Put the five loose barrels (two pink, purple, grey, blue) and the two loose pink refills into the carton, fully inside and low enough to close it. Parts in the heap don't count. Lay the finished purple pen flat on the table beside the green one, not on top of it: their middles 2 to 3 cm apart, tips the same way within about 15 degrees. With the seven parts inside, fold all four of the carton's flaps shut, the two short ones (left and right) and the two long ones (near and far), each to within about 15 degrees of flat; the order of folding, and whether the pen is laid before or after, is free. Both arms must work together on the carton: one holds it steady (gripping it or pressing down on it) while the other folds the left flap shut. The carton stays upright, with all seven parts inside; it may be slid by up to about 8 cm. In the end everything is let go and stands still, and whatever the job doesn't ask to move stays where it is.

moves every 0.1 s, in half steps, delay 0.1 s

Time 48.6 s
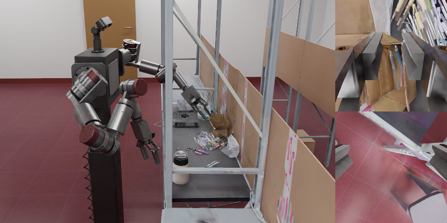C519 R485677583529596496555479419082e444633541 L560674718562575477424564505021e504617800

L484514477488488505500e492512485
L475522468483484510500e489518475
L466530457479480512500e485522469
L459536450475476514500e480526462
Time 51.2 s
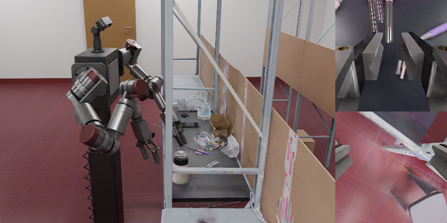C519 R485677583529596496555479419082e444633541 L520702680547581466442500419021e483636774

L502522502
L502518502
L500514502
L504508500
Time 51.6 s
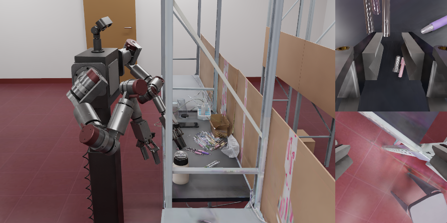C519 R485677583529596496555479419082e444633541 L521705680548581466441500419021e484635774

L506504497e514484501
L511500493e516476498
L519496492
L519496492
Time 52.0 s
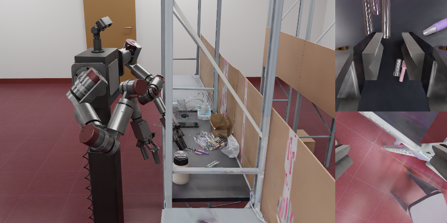C519 R485677583529596496555479419082e444633541 L524706680548581466442500418021e485633773

L517498490
L517498490
L517498490e510480495
L509498493e512480497
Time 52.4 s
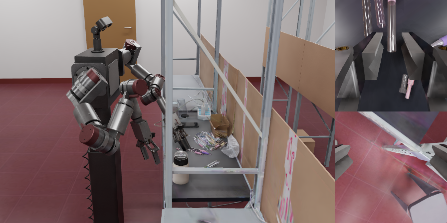C519 R485677583529596496555479419082e444633541 L527706678547581466442500419021e485631772

L504498500500502498478
L500498502500502498478
L498500502500500500490
L500500500500500500492
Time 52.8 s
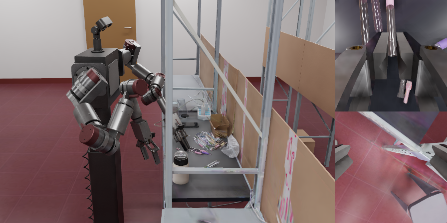C519 R485677583529596496555479419082e444633541 L527705677548581466441501419009e486629771

L502500500500500500492
L500500500500500500492
L500488500
L500476500
L500472500e516472500
L502470500e518468500
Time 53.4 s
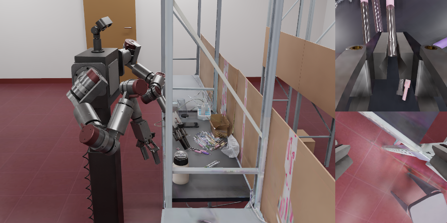C519 R485677583529596496555479419082e444633541 L526702677548581466441500419009e487627771

L506468499
L504472500
L502484500
L502494500
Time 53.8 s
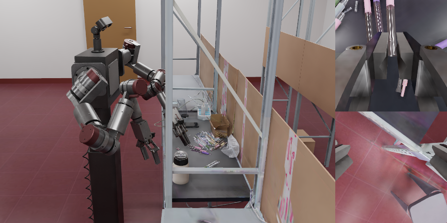C519 R485677583529596496555479419082e444633541 L527697677548581466441501419009e489623771

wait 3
L502500502e500500500
L511496507e502498502
L523492512504502498492e504496504
L536488521508502495492e506494503
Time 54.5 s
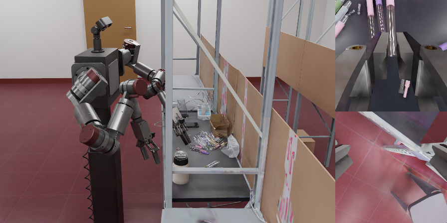C519 R485677583529596496555479419082e444633541 L529696678548581466440501420009e490623772

L545482526510502495492e509492505
L552478533512502495492e511490509
L558476538512504497492e513488513
L565472546514504497492e518486516
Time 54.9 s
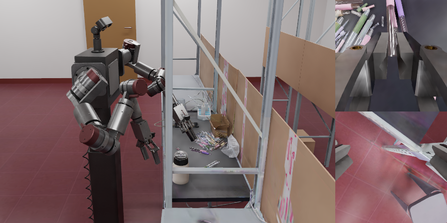C519 R485677583529596496555479419082e444633541 L538693684550582471438510422009e492621774

L567470552514504497492e518484518
L568468556516508496492e518484520
L568464562516508496492e520482522
L567462566516508498492e520480524
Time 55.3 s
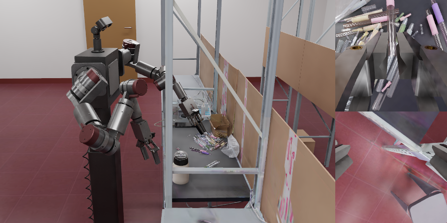C519 R485677583529596496555479419082e444633541 L554686697551583478433522429009e496617778

L565464568516510500492e518480522
L559464571514510503492e518480524
L553464571515512505492e518478524
L549464570515514507492e516476524
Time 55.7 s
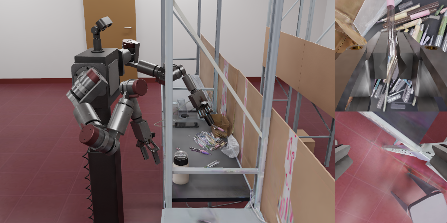C519 R485677583529596496555479419082e444633541 L566678711548587484426530440009e500613783

L543464568511516507492e517478526
L535466567509518507492e517480530
L531468565509518507492e515478529
L524466562507518507492e513478525
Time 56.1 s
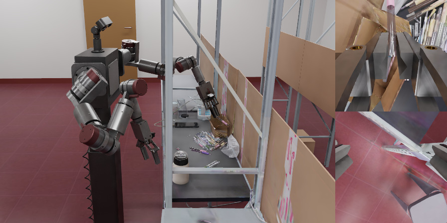C519 R485677583529596496555479419082e444633541 L574672726541590486416531455009e503609789

L518468557505520508492e513478525
L513470551503522510492e510478523
L510470545501522508492e510478521
L506472540499522506492e508482523
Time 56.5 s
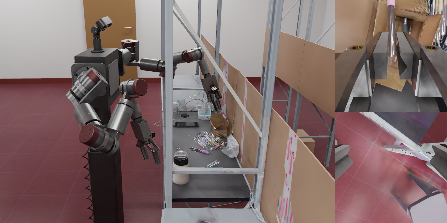C519 R485677583529596496555479419082e444633541 L576665737532593482408526472009e506604794

L504474538499520506492e508482523
L501474532497520506492e506482520
L499474526496520504492e506484518
L498478522496518504492e506488518
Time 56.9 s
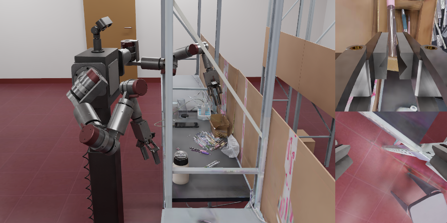C519 R485677583529596496555479419082e444633541 L576660743525594476403523488009e507601798

L498482518494516503492e504488516
L497484512494512503492e504494516
L497488512496510502492e503492510
L499490506498508500492e501494508
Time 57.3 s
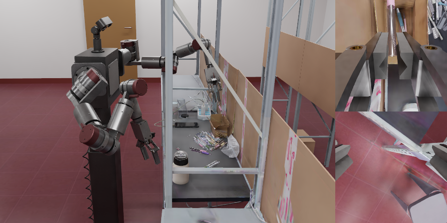C519 R485677583529596496555479419082e444633541 L576657746520594471402520497009e508599801

L498494504e500498504
Le500500502
hold
hold
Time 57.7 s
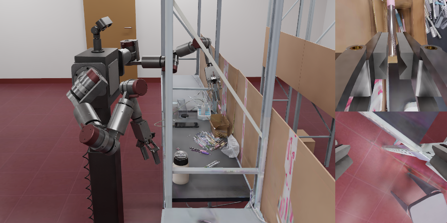C519 R485677583529596496555479419082e444633541 L575656747519593470402520500009e508600802

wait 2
L508542499e498522500
L516634496e494574505
L510706501e485612510
L497678506e483594508
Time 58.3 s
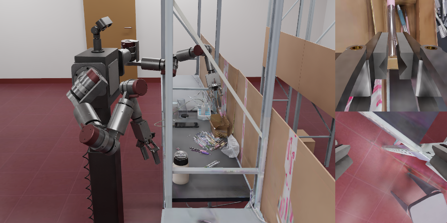C519 R485677583529596496555479419082e444633541 L578673746521593469402522499009e507607803

L491588507e490544505
L494522503
hold
hold
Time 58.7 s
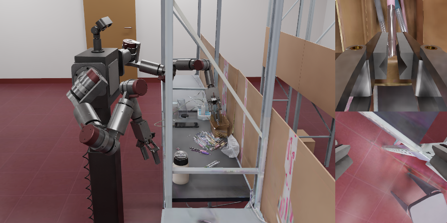C519 R485677583529596496555479419082e444633541 L577690747520593470402520499009e505617804

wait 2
L502512500
L504524500
L504528500
L502516500
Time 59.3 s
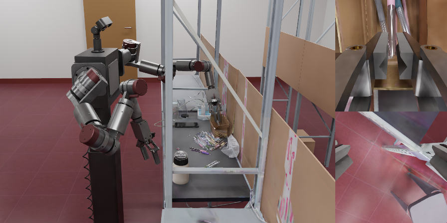C519 R485677583529596496555479419082e444633541 L578693747520593470402521499009e505618803

L500506500500502500514
L500502500500502500507
hold
hold
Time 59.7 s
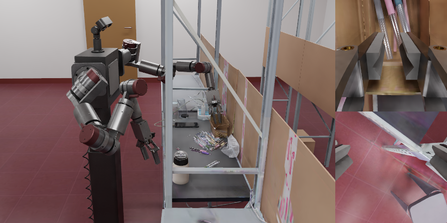C519 R485677583529596496555479419082e444633541 L579694748520593470402520500016e505618803

L496488498
L494476499
L496480498
L494480501500500500507
